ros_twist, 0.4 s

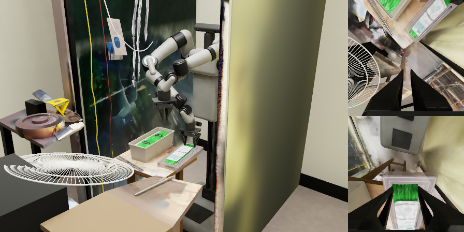R 242 79 35, -1 0 -100, -22 98 0, 56. L 536 166 288, 0 1 -100, -83 56 0, 16. Camera 1645 1198 853, -71 -62 -34, -66 75 0

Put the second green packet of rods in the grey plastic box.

right_twist: {linear: {x: 0.000, y: 0.000, z: 0.000}, angular: {x: 0.00, y: 0.00, z: 0.00}}
right_gripper: {position: 0.012}
left_twist: {linear: {x: 0.000, y: 0.000, z: 0.000}, angular: {x: 0.00, y: 0.00, z: 0.00}}
left_gripper: {position: 0.016}
